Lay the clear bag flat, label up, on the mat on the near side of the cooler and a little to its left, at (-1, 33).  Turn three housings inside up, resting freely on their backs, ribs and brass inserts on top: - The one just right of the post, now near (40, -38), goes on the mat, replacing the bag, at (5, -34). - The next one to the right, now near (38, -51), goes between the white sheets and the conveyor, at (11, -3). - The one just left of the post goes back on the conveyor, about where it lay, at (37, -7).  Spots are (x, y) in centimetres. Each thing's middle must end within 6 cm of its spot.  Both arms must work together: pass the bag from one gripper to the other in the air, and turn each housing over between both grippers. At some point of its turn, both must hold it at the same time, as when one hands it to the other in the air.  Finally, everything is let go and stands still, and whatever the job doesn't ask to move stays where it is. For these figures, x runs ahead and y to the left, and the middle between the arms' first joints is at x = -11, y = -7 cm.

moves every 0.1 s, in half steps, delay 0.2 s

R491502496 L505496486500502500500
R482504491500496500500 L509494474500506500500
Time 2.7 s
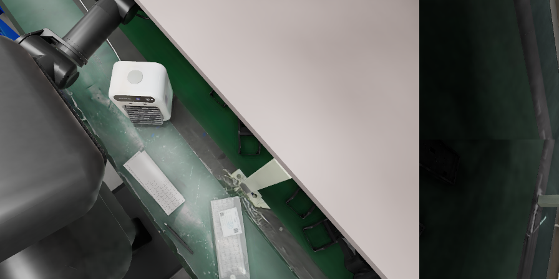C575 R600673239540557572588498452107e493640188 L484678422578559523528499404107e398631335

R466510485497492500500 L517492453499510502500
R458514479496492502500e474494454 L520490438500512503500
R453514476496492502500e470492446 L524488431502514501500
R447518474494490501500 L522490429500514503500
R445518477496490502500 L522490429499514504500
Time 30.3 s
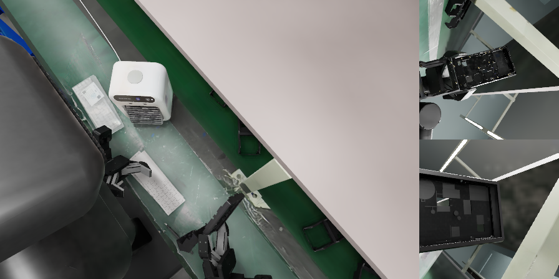C575 R495659245478462590544578544078e455624157 L451675264586473457451435442099e355627297

R473480554521492508490 L562486459476488492500
R478484543516494505490 L561486458478488493500
R486486532512496504490 L559486457479490495500
R492494514506498502490e518504499 L537492473488494496500
R496498505e524498488 L533494479494498498500
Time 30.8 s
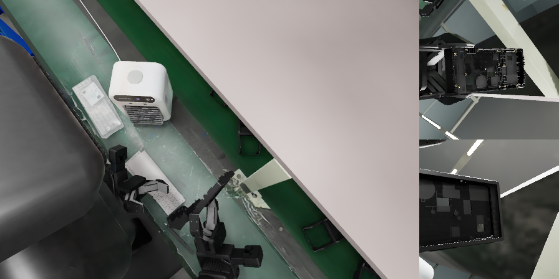C575 R490654257477447581537573558078e458629162 L466672254588461473453427451099e364633283

L534494480497498498500
L537490477e530514497
L523496485e521512508
L518496489
Re514498491 L519494491
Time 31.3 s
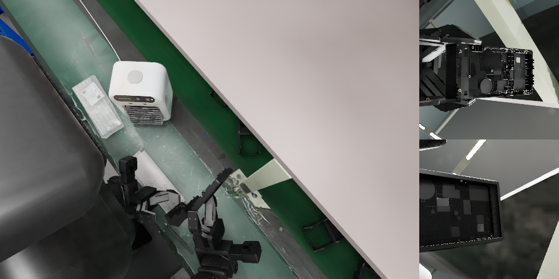C575 R489654258477446581536572559078e461629162 L473670249588459476452426453099e370636278

Re517496490 L519492491
L518492493
L514494495
L514494495e511508515
L514492495e513510519
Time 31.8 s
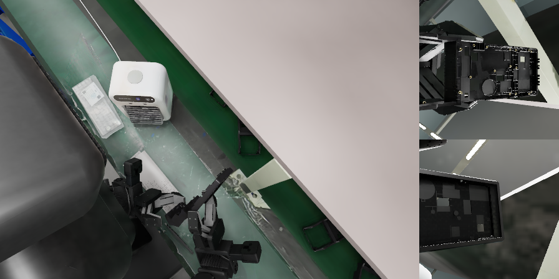C575 R489654258477446581536572559078e462629160 L476669248588459476453426452099e373637279

L514494495
L510496497500502500460
L506498499500500500460
L501498498498500499460
L500496497500502497460
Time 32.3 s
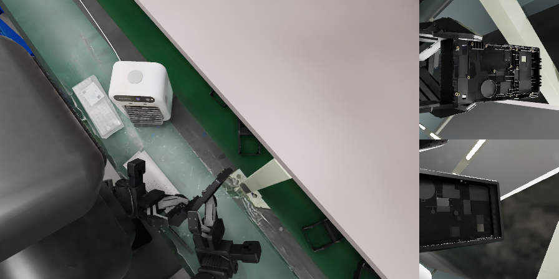C575 R489654257477446581536572559078e462629160 L479668247588460477453425453075e374638281

L500496497501502498460e504502508
L501496496501502498460
L501496496
L501496496
L501496496
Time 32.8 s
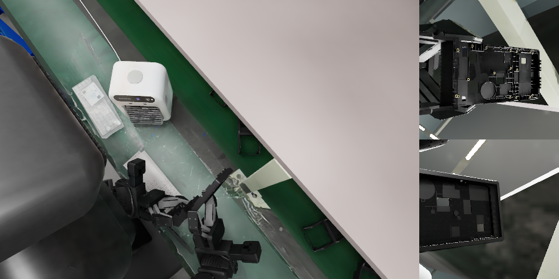C575 R489654258477446581536572559078e462629160 L479668247588460476453425453076e375638281

L501496496
L500496497
L500496497
R500500500500500500523 L500496497
R500500500500500500523 L500496497
R501506491500500500520
R505510484500500500507 L502504504
R518520469496502499500 L502506504508502503490
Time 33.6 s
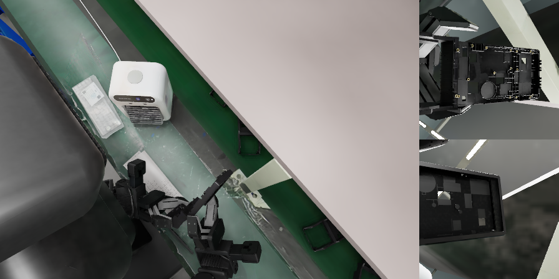C575 R489654257476446581536572559099e463629160 L479667246588459475452426453076e374638283

R529526457491504499500 L502510504514504505490
R543526455484508495500 L500514507523510509490e489502559
R551522458478512493500 L498518506529514514490e486498574
R556516461473514493500 L497518508533516512490
R556514464470514493500 L497516508533516512490
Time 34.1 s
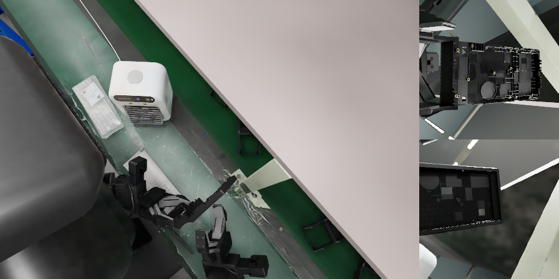C575 R497660248479456587542577549100e465626156 L479670247588469464453431445076e373638290

R559510467469514492500 L499516509535514513490
R561508468467514491500 L497516510535514513490
R561506470467514491500 L499516509533516512490
R561508470467514491500 L499516509533516512490
R560508472469514492500 L501514508533514512490
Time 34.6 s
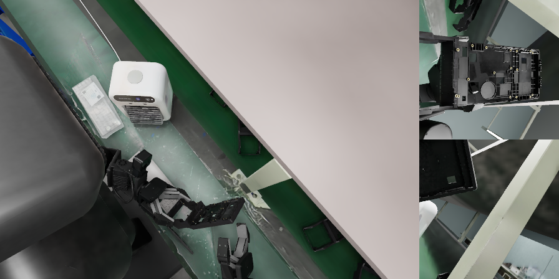C575 R513664241490485598552583518100e468617147 L478675247584494446452444432076e369635307

R561510475469514492500 L501514508533514512490
R561512480467514491500 L505514506535514510490
R560512482468514489500 L508516506535514510490
R561514485470514490500 L512516501533516512490
R559518487469514492500 L516516499533516512490
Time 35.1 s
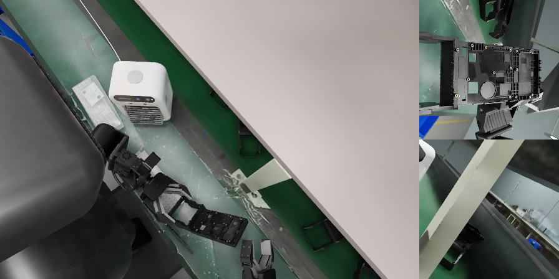C575 R530668236503515599559579486100e471611141 L478680247575521437448460424076e370632319

R561518490467514491500 L522512497535514510490
R561518490467514491500 L525514493535514510490e538514503
R561518495470514490500 L529512487532514511490e549522494
R563518499470514490500 L535514486532514511490
R562522503470514490500 L541516481533514509490
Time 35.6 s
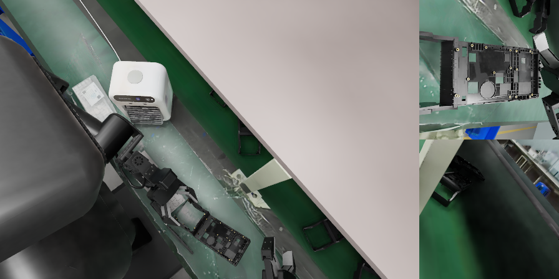C575 R546676232519544588560565454100e475610141 L482687245561550439441477422076e380634323

R564522504471512489500e529524518 L548516475533514509490
R560524507472512492500 L551518471531516508490
R561524508472514492500 L553522472533516509490
R561524508470514490500 L549534474532514511490
R561526508470512490500 L548536471528514508490
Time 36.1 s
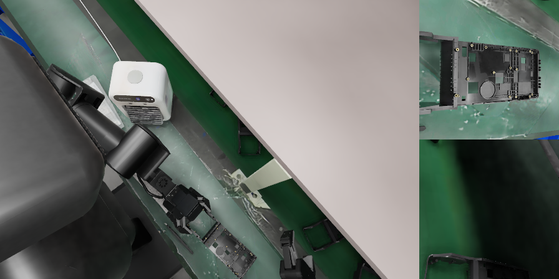C575 R561684231534566567557543430100e483614145 L491694240546573450432493427076e400640317

R561526508472512492500 L534540480518508506490
R556524509474512491500 L523532489510504503490
R537512510485506494500 L508526499
R530510510488504496500 L504514498
R530514502485506497500 L503512500
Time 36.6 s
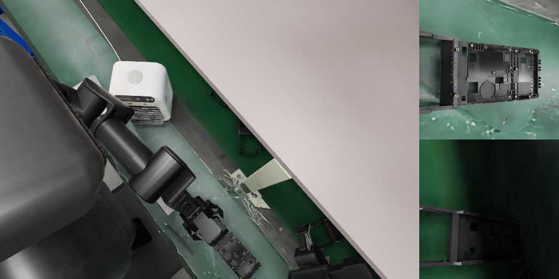C575 R575690231545577546551520416100e492620152 L498702236540582459428500431076e416641310

R527510507488506496500 L503512500
R522508507490506497500 L502510501
R515508506491504499500 L500508500
R514506505494502498500 L500504500500500500524
R512506504494502498500 L500502500500500500525
